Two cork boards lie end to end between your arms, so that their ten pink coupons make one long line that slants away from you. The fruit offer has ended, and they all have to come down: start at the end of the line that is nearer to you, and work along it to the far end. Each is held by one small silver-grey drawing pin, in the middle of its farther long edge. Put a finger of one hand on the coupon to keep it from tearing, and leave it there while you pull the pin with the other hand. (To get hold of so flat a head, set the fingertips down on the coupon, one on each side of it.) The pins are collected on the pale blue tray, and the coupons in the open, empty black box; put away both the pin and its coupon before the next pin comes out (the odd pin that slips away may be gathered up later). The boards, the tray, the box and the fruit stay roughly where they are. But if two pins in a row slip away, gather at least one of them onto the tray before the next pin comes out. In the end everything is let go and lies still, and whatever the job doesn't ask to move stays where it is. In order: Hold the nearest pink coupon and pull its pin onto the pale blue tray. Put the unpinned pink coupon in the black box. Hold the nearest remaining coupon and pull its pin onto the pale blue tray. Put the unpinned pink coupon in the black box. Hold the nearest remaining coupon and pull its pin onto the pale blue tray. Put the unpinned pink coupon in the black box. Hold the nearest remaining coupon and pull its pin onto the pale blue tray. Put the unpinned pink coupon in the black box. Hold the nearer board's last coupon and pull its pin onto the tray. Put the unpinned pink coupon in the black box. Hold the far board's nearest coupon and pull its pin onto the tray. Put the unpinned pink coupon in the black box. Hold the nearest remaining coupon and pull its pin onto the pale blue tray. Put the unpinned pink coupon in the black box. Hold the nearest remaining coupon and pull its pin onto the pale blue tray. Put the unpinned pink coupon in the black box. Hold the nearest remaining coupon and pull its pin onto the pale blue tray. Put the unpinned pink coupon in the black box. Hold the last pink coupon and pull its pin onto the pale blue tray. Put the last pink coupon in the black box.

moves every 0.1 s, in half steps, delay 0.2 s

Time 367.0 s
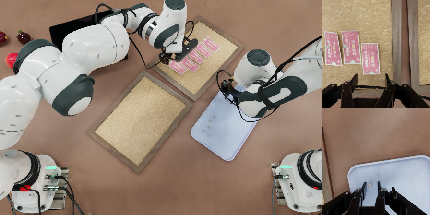C570 R573756350500600500571500429029e615596301 L509750400500600499430499429065e429639321

hold
L500512502500496500500
L502528502500494500500
L504540504500490500500
L506548506502486500500
L506544506502488500500
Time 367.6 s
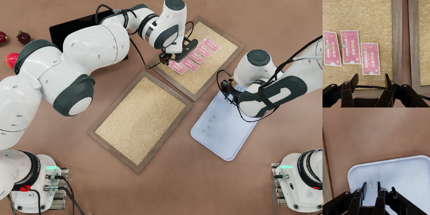C570 R573756350500600500571500429029e615596301 L508752400500600499430499428065e430640321

L506534506502492500500
L504522504502494500500
L504512504
L504506502
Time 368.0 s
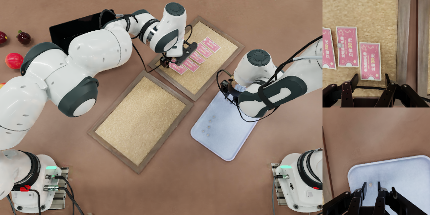C570 R573756350500600500571500429029e615596301 L509759400499600499432499426065e431645322

L502502502
L502504502
L502504502
L502504502
L502506500
L500506500
L500506500
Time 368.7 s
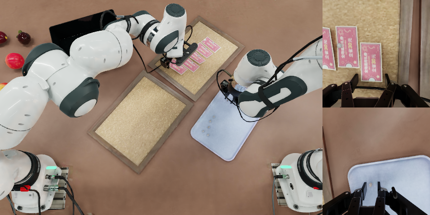C570 R573756350500600500571500429029e615596301 L509759401500600499433499426065e431646322

L500504500
L500504500
L500504498
L500504498
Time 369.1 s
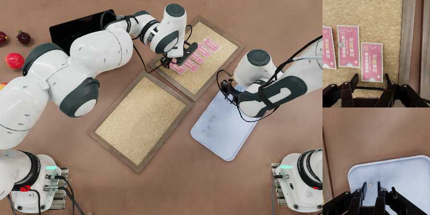C570 R573756350500600500571500429029e615596301 L509759401500600500434500425065e431646322

L498504498500500500460
L498502498500500500460
L498502498500500500460
L494508494498500502460
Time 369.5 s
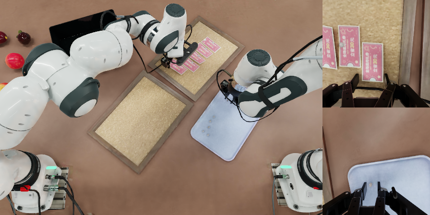C570 R573756350500600500571500429029e615596301 L510759401500600500434500425056e431646322

L494508494498500502460
L494508494498500502460
L494508494
L494508494
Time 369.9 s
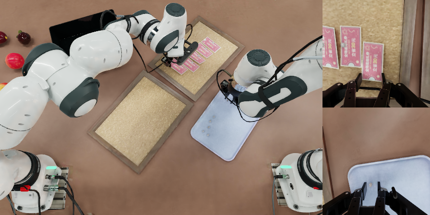C570 R573756350500600500571500429029e615595301 L510759401501600500434500425049e431646322

L494508494
L494508494
L494508494
L494508494
L494508494
L494508494
L494508494
L496498496
L498490498
R498482504 L498478498
R494464508 L498466498
R474448534 L492442500
R458434558500498498500 L486418502
R442438580 L444384512
R432448592 L404356520
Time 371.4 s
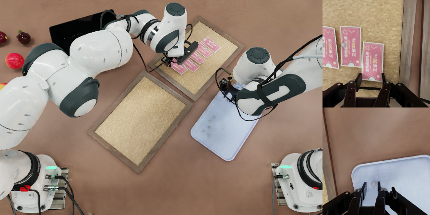C570 R571755352499600500571501430029e615596301 L510758401500600500434500424049e430644322

R428464596498498498500 L358354524
R426482596 L326362520496504500490
R422498598496496498500 L304384514494504500490
R420506600496496496500 L298406508494506500490
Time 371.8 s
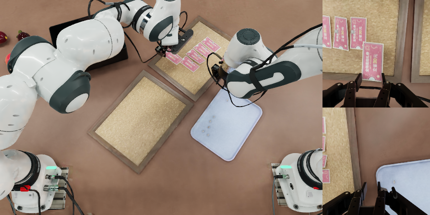C570 R560746367499600501572502430029e614597304 L498741409500600502436501423049e424633321

R418506602496496496500 L300432508496506500490
R418504602498496496500 L304452508498506498490
R418502604498496494500 L308466510498506498490e400416484
R420500604500496494500 L310474510500506498490e402428488
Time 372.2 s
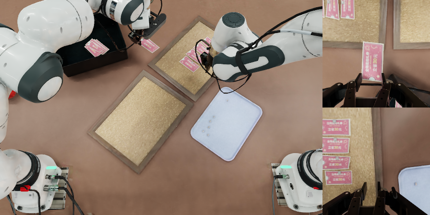C570 R550746379498600500572502431029e610602312 L472732415499600500436499423049e413619321

R430506596500496494500 L312474514500508498490
R442514588502496492500 L314472514500508498490
R462520566502496492500 L318474514500508500490
R478520550502496492500 L320478516502508500490
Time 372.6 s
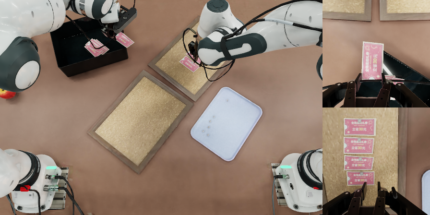C570 R538746392496600499573502432029e604611320 L443732422500600499437499422049e402613322

R494512534502498490500 L338516514502508500490
R504502522504498490500 L354552510502508500490
R510492516504498490500 L400586500502508498490
R512488514504498490500 L440608498500508498490
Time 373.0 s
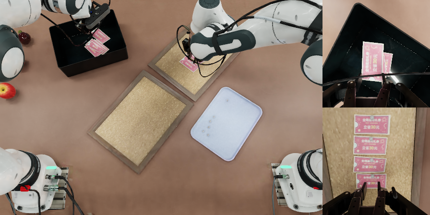C570 R532751398495600498573502432029e601617325 L413735428499600499437499423049e393611326

R512486514504498490500 L478592494500506496490
R512486512504498490500 L500568496500506496490e490526528
R510488510504498492500 L510530498500506494490
R506492506504500494500 L510500500500506494490
